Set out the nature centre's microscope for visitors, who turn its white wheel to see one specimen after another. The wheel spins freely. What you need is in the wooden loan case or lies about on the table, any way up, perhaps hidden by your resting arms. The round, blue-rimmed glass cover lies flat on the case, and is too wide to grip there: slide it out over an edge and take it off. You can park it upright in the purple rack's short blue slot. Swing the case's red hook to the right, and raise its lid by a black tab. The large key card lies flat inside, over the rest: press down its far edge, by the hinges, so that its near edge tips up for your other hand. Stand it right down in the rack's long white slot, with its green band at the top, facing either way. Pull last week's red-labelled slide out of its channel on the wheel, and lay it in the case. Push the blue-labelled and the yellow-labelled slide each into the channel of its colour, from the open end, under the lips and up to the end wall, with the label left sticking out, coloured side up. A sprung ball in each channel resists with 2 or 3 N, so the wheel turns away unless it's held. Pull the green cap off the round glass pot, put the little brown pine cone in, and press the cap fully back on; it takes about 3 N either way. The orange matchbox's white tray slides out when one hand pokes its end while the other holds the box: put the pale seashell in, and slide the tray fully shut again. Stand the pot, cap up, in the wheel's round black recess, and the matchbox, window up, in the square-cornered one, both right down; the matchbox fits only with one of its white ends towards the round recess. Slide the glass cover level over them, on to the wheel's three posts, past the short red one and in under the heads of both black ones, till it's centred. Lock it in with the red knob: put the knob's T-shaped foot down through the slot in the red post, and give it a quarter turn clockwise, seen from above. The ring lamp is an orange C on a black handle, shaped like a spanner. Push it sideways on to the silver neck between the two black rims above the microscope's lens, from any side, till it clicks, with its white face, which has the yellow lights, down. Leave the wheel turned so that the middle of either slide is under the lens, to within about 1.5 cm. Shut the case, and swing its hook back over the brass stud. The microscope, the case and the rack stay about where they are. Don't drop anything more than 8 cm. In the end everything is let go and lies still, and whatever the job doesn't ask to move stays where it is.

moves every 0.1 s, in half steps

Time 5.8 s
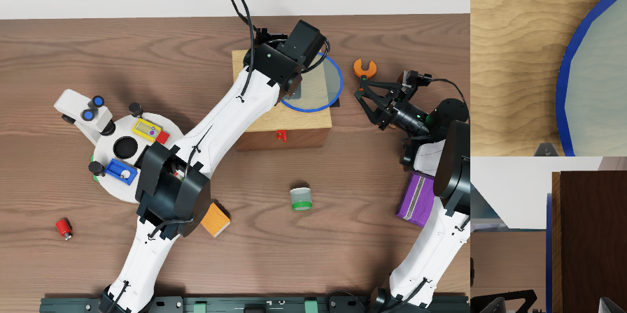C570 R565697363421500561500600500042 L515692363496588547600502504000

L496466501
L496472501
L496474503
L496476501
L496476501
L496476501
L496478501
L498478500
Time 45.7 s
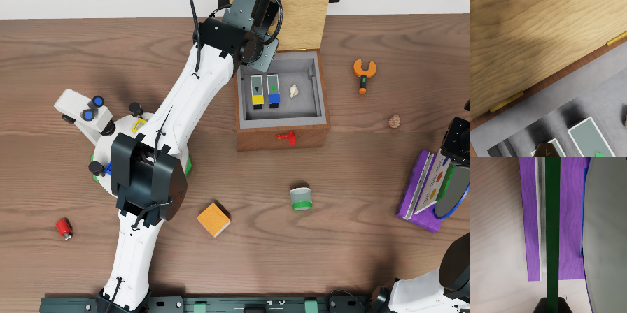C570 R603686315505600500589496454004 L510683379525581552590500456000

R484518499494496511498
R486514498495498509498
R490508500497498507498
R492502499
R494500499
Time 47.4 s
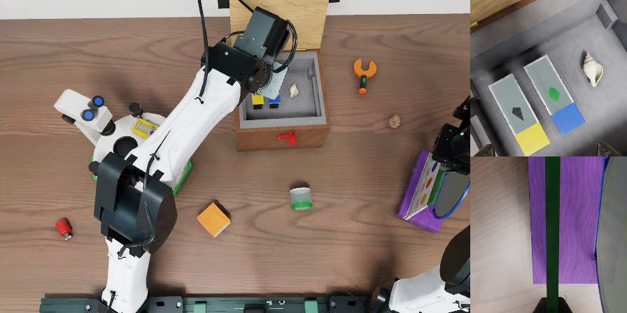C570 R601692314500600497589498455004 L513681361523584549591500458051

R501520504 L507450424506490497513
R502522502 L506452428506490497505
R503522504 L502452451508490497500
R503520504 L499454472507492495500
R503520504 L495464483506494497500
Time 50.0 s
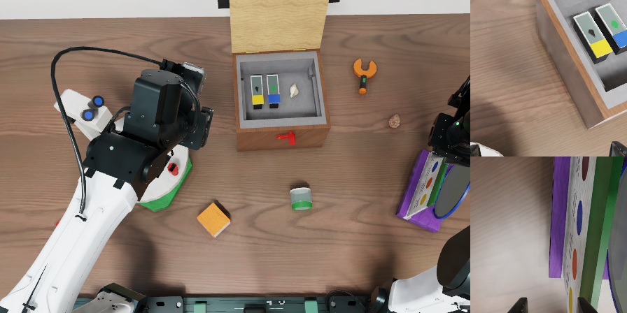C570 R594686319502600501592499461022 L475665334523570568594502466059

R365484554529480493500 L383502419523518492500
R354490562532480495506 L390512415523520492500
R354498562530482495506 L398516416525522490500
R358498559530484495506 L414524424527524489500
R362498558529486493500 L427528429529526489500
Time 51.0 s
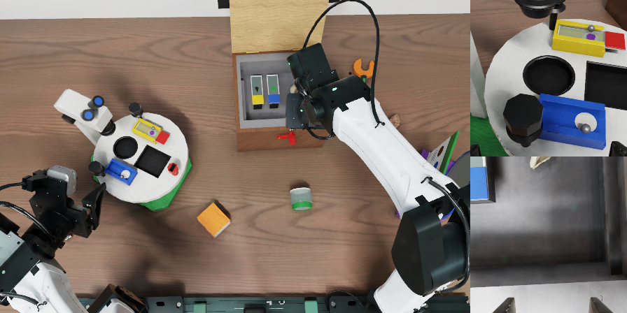C570 R531694346497592539600503501033 L427682305528544585595495471059

R409494558528490495500 L478518500546520496500
R441486545521496494500 L491504506538516497500
R460478539520500497500 L495498505530512495500
R479472530516502497500 L502494502521508492500
R488468526514504500500 L504490499515506493500
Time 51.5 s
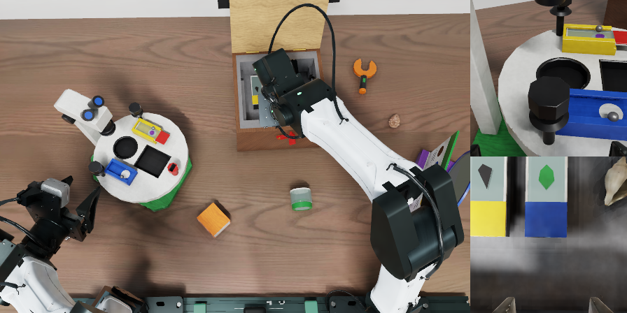C570 R521698351497589545600500507033 L424686306533531589594500465059

R492468522512504500500 L504490499511506492500
R493468519512504500500 L502490500509504494500
R491468520511504502500 L500490500509504494500
R491470520511504502500 L500490500509502494500
R494476515509502503500 L500490500507502495500
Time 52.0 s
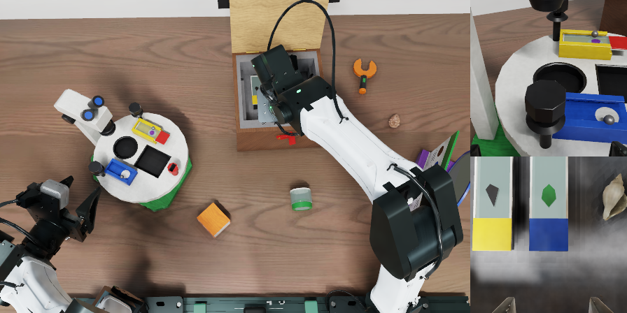C570 R520695353497587548600500506033 L425685305535528589593500464059

R497488507 L500492500506502497500
R498492502
R498492502
R498494502
hold
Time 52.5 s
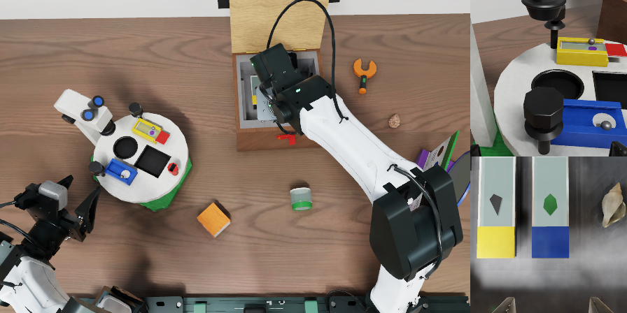C570 R520694353497587550600500505033 L425685305536526590593499463059

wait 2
R506504509500502500500
R511512516
R508532533
R503554542
R511578529493502495500
R520588509489500494500
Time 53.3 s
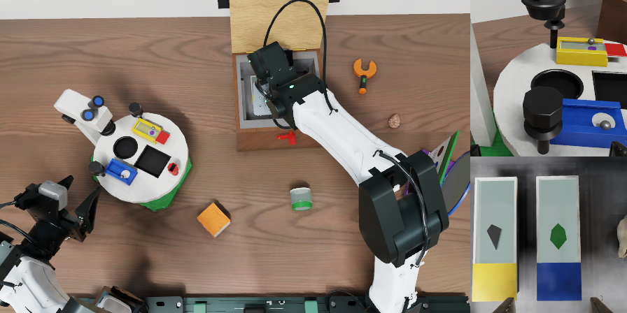C570 R518700360497586551600501504033 L425685305536526590593499463059

R520570497489500494500
R522564488489500494500
R513544492493498495500
R504526497497496496500
R505522495
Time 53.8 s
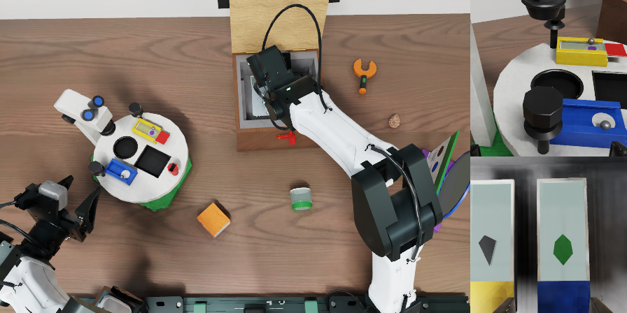C570 R517704361497585552600501504033 L425685305536526590593499463059

R507524493495498497500
R511526492493498495500
R511526492493498495500
R511526492493498495500
R511524492493498495500
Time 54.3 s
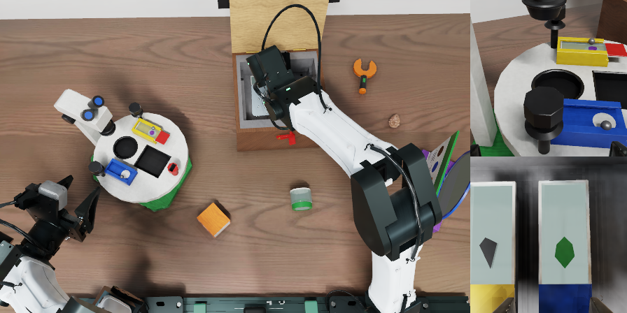C570 R517704361497585552600501505033 L425685305536526590593499463059

R508522490493498497500
R507516491
R507514491
R507514491
R507514491
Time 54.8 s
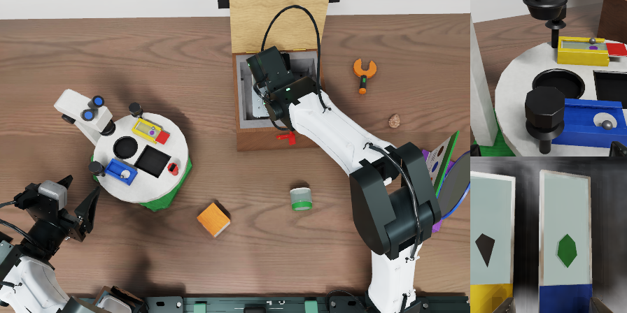C570 R518705361498586552600500505033 L425685305536526590593499463059

R503512493
R501510494
hold
R497490505
R497490505
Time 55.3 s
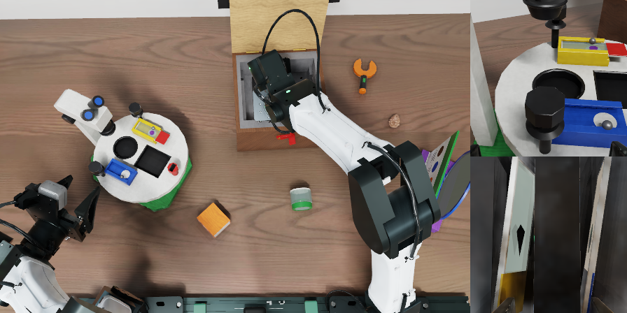C570 R518708360498587549600499506033 L425685305536526590593499463059

R497490505
R497490505
R499490504
R499490504
R497490505
R499490504
R499490504504500499467
R499490504504500499467
R492490503502500502479
R492492503502500502479
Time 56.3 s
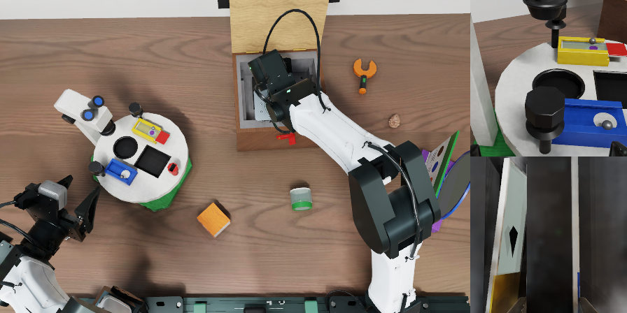C570 R519708360499587549600498505022 L425685305536526590593499463059

R495492505502500502479
R497492505
R497492505
R497492505
R497492505
R497492505
R497492505
R497492505
R497492505
R497492505
R497492505
R497492505
R497492505
R497492505
R496494503
R496494503
R490496500502498502505
R485498496
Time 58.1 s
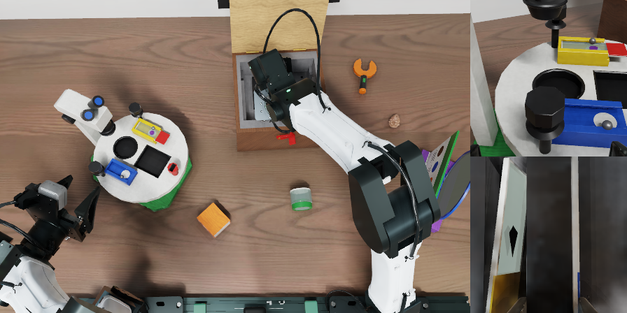C570 R519708360499587549600498505022 L425685305536526590593499463059

R485500496502498502514
R485502496
R490508492
R506528479493500495492
R516534477491500493492
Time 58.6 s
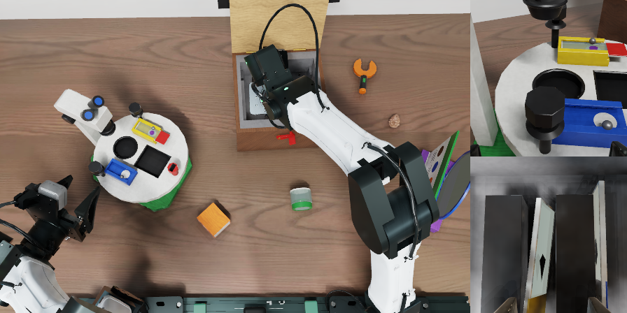C570 R516704363496584554600502505032 L425685305536526590593499463059

R518534477491500493500
R518534475489500494500
R518534475488500492500
R518534475488500492500
R520534474488500492500
R518534477490500492500
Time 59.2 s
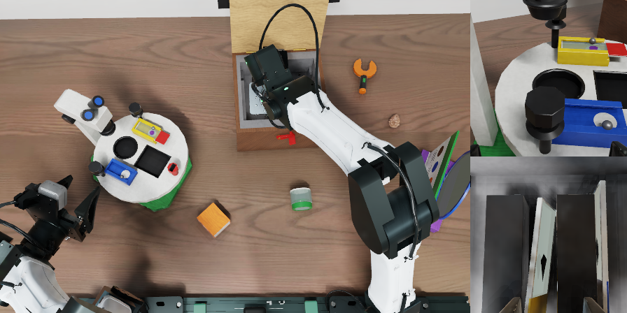C570 R516705363495585553600502506028 L425685305536526590593499463059

R517532479491500493500
R513524483493500495500
R512520486495500495500
R508520488495500495500
R507518491495500497500
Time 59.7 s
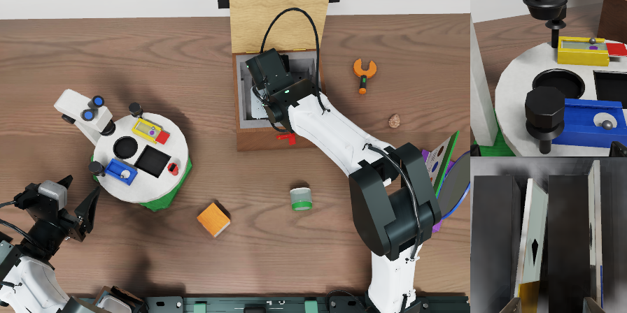C570 R517706361496585552600501505028 L425685305536526590593499463059

R507518493
R505518493
R503518493
R503516495
R503516495
R503516495
R503516495
R503516495
R503516493
R501516494
R501516496
R501514496
R501516496
R501514496
R501514496
R497492505500500500500
R492468514505500503500
R493456515507500503500
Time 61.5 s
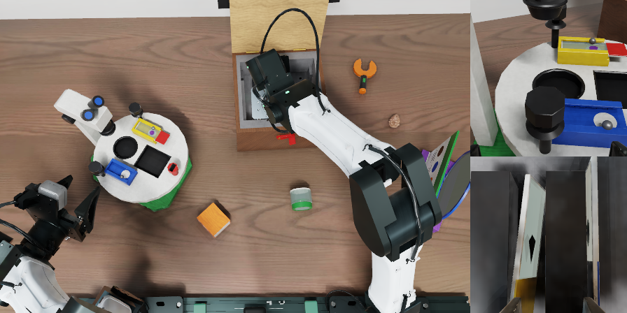C570 R517706360497586551600500506028 L425685305536526590593499463059

R491446518507500505500
R494444525505500507500
R497440539506502513500
R498434561502500526494
R506440572494498536494
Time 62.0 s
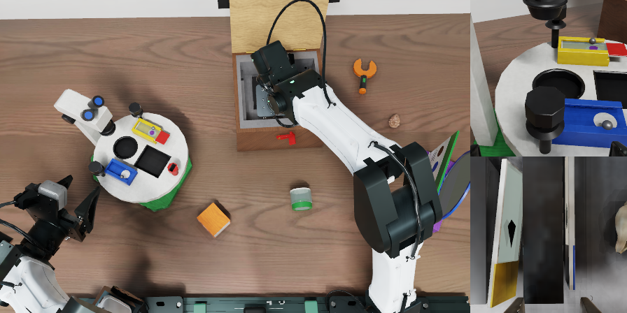C570 R520705359498590544600500505025 L425685305536526590593499463059

R506452572487496543491
R499458565484492547494
R484466551489490542495
R475470543498488535500
R469474532504490526500
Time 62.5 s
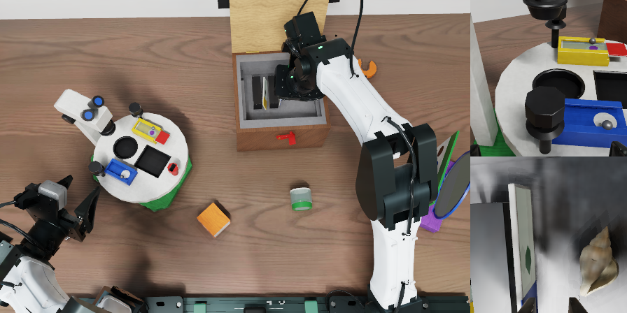C570 R526707365481595526598519501015 L425685305536526590593499463059

R472474527509492517500
R478468528512494512500
R481466530514496512500
R481466530514496512500
R481466530512496512500
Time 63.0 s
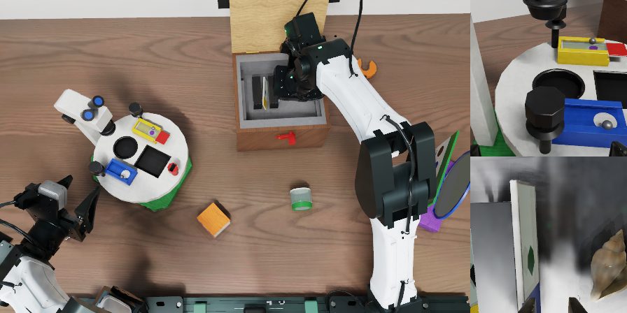C570 R525708365479594526598521502015 L425685305536526590593499463059

R482468525512496510500
R480468526512496510500
R482468525512496510500
R483470521510496508500
R487476517507498507500
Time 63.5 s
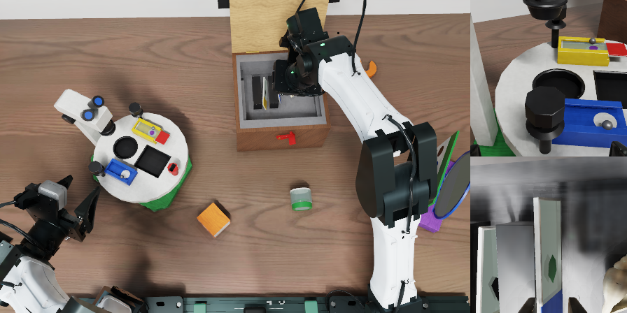C570 R523704368474592529596526504015 L425685305536526590593499463060

R497488507
hold
R504500499
R504500501
R504500501
R504500501
hold
R496492503505500493500
R490484504510500490500
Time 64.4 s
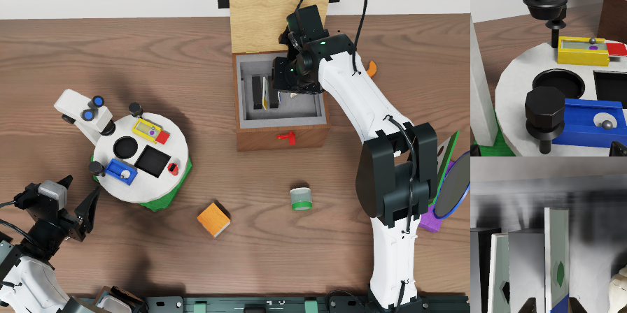C570 R523703369474592530596526505015 L425685305536526590593499463059

R488478514519500480500
R488470522526502475500
R496488523527502467500
R506506521526504463500
R510510523526506461504
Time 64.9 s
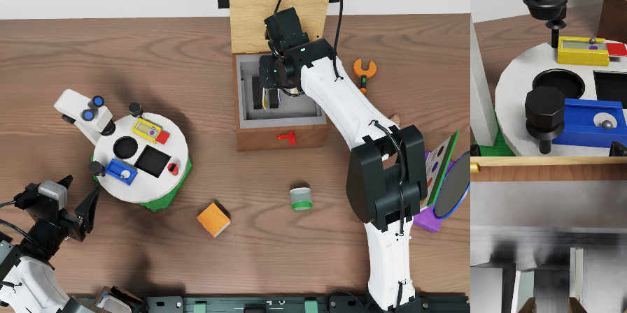C570 R519701374488588546599510508015 L425685305536526590593499463060

R514518520523506459500
R516528511518506464500
R519540503511504470500
R521550492500504478500
R518548489495502485500
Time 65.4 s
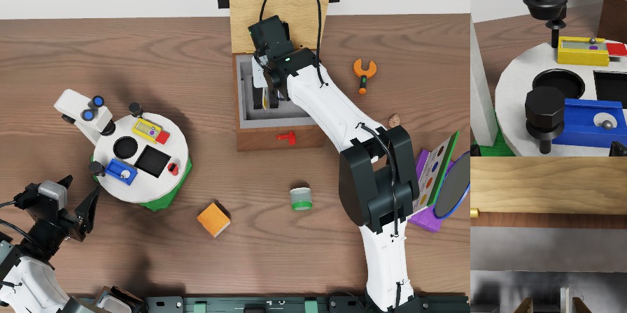C570 R519702379502582558600494506018 L425685305536526590593499463060

R516530497499502492500
R513514506501502496500
R513512504
R512516498
R510516498
R510516498
R510516498
R510516498
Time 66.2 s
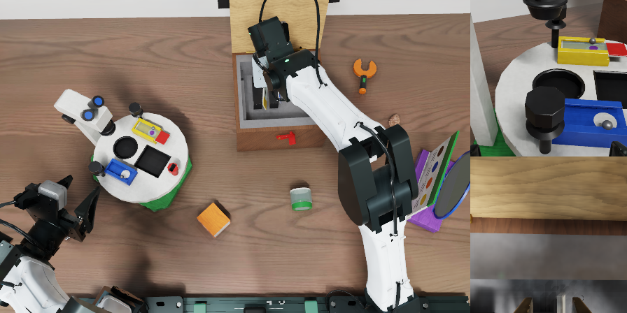C570 R519702380502581559600493506018 L425685305536526590593499463060

R508514497
R508514497
R508512497
R505510495
R506508497
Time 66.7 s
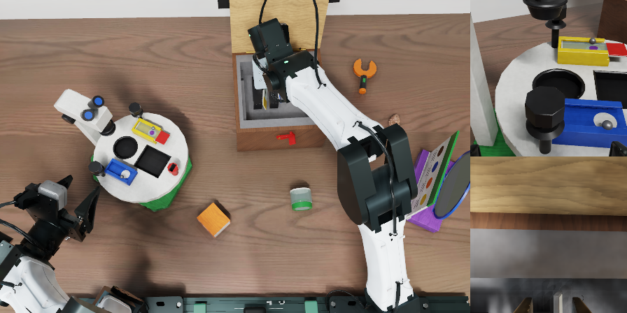C570 R520703379504581558599491506018 L425685305536526590593499463060

R504504499
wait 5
R500502498
R500504498
R500508500
R500510502
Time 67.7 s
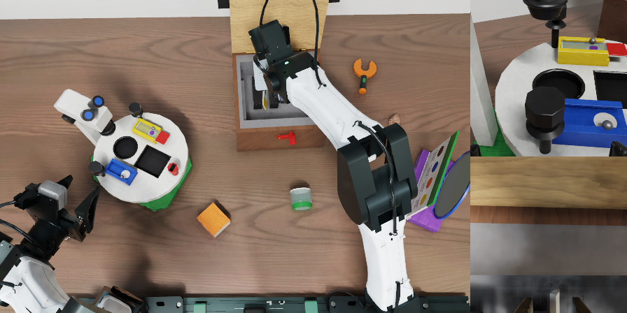C570 R520705379504581558599491506018 L425685305536526590593499463060

R502512502
R502516500500502498500
R502512500
R502514500
R500514498
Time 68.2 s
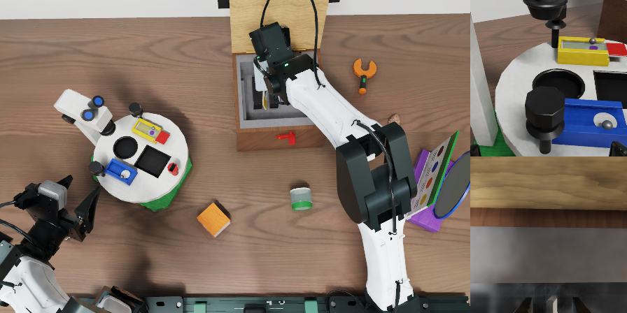C570 R521706380505581559599491505018 L425685305536526590593499463060

R499514496
R499512496
R499512494
R499512494
R499512494
R499512494
R499512494
R499512494
R499512494
R499512494
R499510494
R499510496
R499510496
R499510496
R501510496
R501510496
R499508496
R499508496
R500508498
R500508500
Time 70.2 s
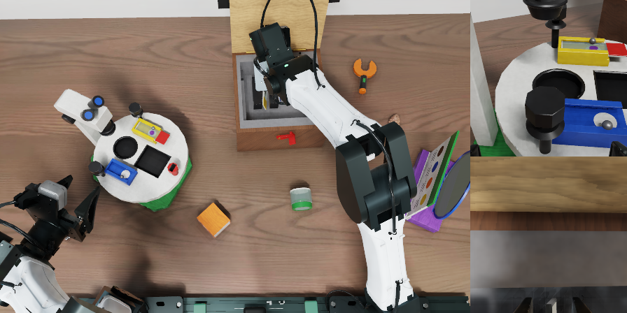C570 R521706380505580560599491504018 L425685305536526590593499463060

R500508498
R500506498
R500506498
R500506498
R499506496
R499506496
R499506496
R500506498
R499506496498500500483
R499506496498500500483
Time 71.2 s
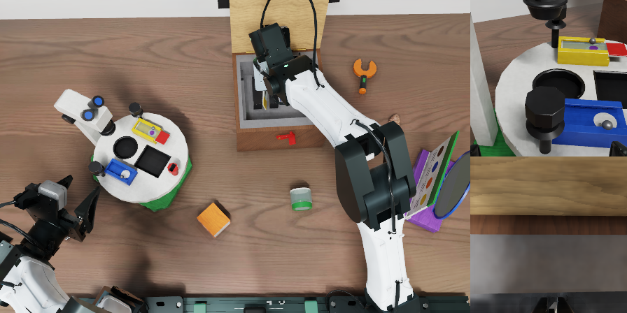C570 R521707381505580560600491504003 L425685305536526590593499463060

R501504496
R501502496
R501502496
R501502496
R501502496
R501502496
R501502496
R504502497
R504502497
R501502496
R501502496
R501502496
R501502496
R501502496
R501502496
R501504496
R501502496
R502486498502500500499
R500470498504500501499
R497444505509500505499
R494418511514500508499
R497392505513500506499
R495366497511500506499
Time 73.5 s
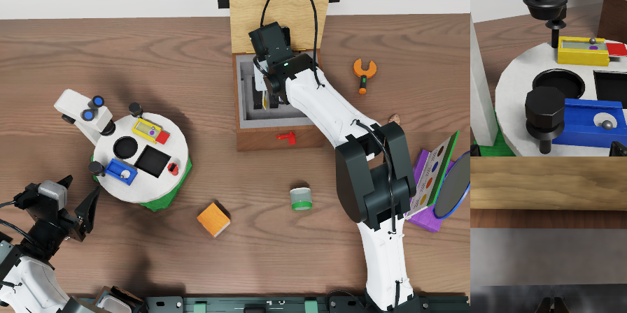C570 R522706379506582557599489504002 L425685305536526590593499463060

R495344495514500508499
R492320503522500510499
R488320502530498511499
R489328494532496511499
R495338450531490505499
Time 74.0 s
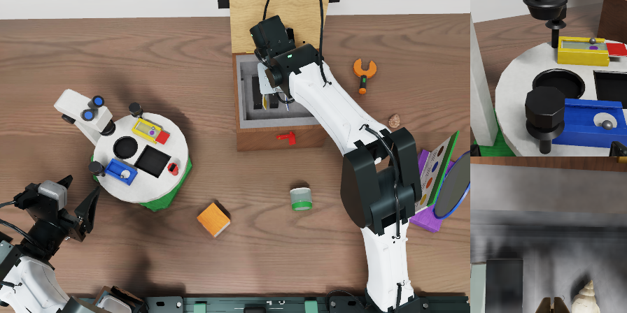C570 R524700370509587548599486506002 L425685305536526590593499463060

R501352413528484497499
R498362397531480491499
R497368389530478487499
R494406359517474479499
R494454349505472471499
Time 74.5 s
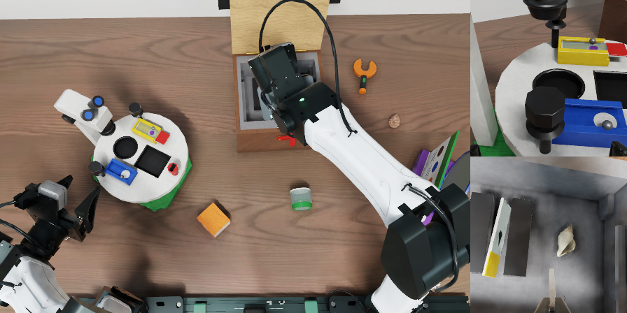C570 R523682351508576564597478514003 L425685305536526590593499463060

R492506361500474465499
R488534374498478466499
R478558386499482470499
R471574391500484474499
R466596394498486478499
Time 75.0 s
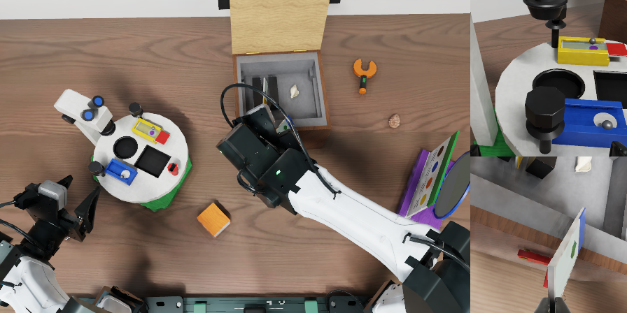C570 R521692326521571567582450527003 L425685305536526590593499463060

R459602402502488486498
R455590404507492495498
R457562416519496503500
R463524450529502513500
R469508471532506519500
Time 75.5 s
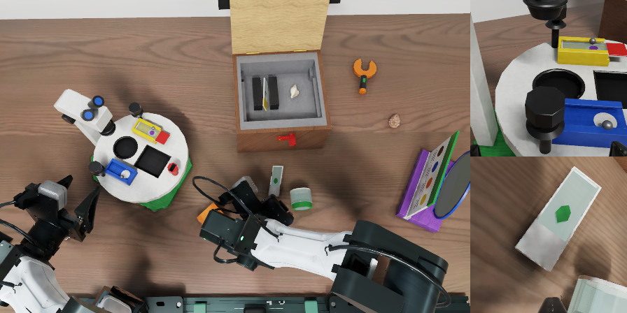C570 R519719303528571564568438539000 L425685305536526590593499463060

R469502497528508522500
R466502512524506524500
R463490521522506525500
R463480521520504521500
R459468521518502521500
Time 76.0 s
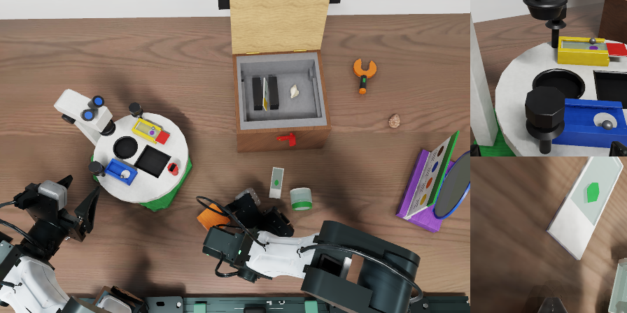C570 R520727301529568567569436534000 L425685305536526590593499463060

R457466522516500522500
R459468519514500522500
R458468517514500520500
R460468517512500520500
R460468515512500520500
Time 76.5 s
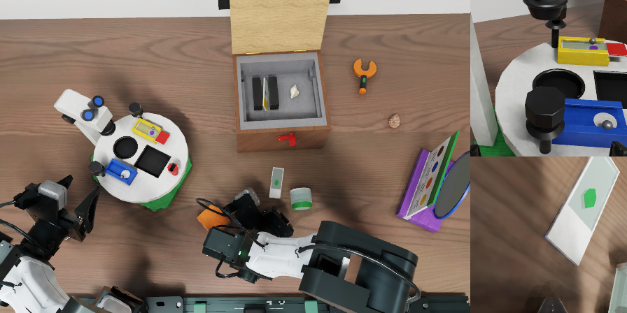C570 R520727301529566569569436533000 L425685305536526590593499463060

R460468515510500521500
R460468515510500521500
R464468514509500519500
R466468512509500517500
R469470511507500515500
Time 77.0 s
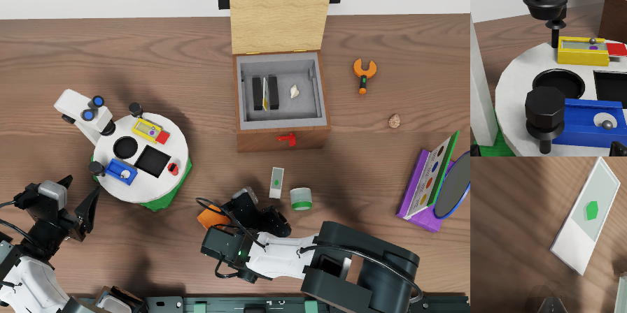C570 R517725302526566570572439532000 L425685305536526590593499463060

R475474510506500511500
R487484506503502506500
R496494503
hold
R504500499
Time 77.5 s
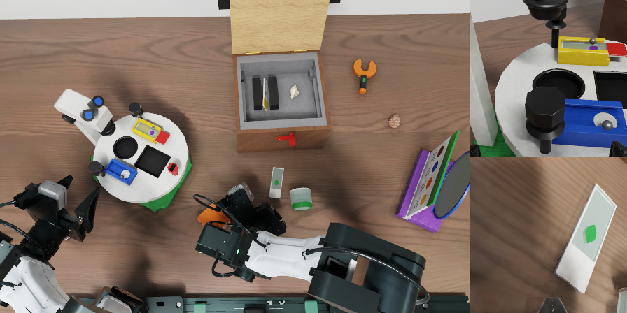C570 R514723303522566572576442530000 L425685305536526590593499463060

hold
hold
hold
hold
hold
R492480503503500504500 L507476507499502506500
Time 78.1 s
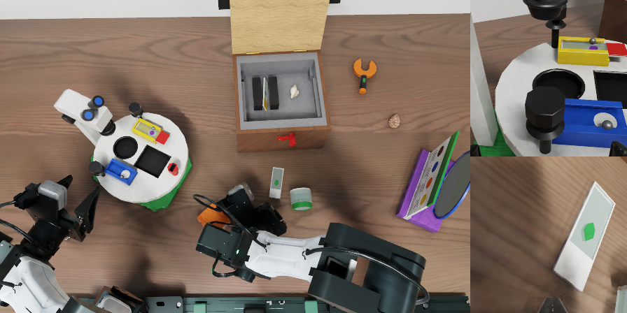C570 R514723303523566571575441530000 L425685305535526590593499463060

R485460507505500507500 L515450514496502511500
R506450509506502511500 L534430519488500512500
R528448511509506515500 L550424522479498508500
R576434515512510524514 L569440525470492501495
R618426516514516532514 L574452528465486498495
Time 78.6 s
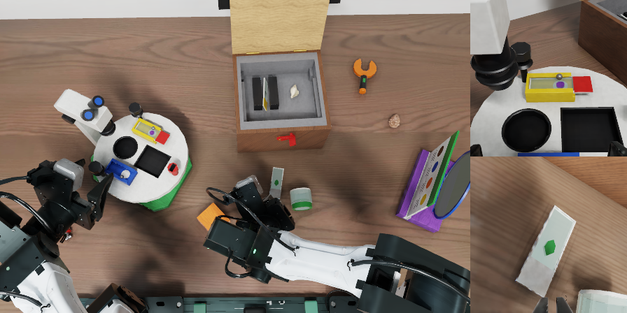C570 R519710305516564575584451523009 L437671309540535585590504456057

R635412519517518540526 L576472528463480496494
R629412518520516543517 L570484531463472496500
R624422515517512540525 L569504533461468499500
R622430511514508536518 L565516537462464503500
R612432511512504536519 L570526541466462506494
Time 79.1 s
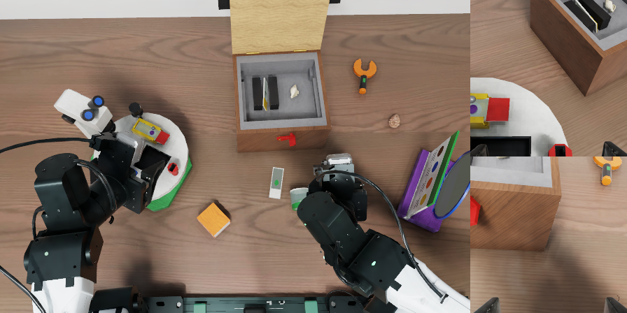C570 R547685311509551586599486498050 L462670313542555573589493454051

R599436511510500535511 L577530546469460509494
R570462508502492526506 L584538542473460511494
R542478507500486522500 L590540541480460512500
R511488506497480517500 L594550537482460511500
R495486507500480514500 L599552534486462511500
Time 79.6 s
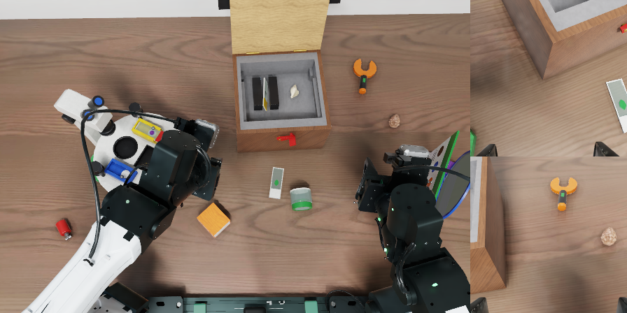C570 R565675312507546588599505489058 L488684318531574559593491463045

R485492505499480508500 L604558527488464510500
R483496505499484504500 L607564520490466510500
R485496505500488502500 L608570514493468509500
R489496504500490500500 L609574510495470507500
R490496504500492500500 L594580502495472507500
